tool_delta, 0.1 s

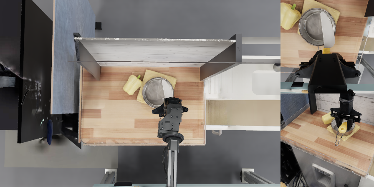R 87 969 0, 2 100 0, 100 -2 6, 24. Camera 1051, 0 100 5, 100 0 0

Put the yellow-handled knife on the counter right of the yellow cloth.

R504528506500500501476
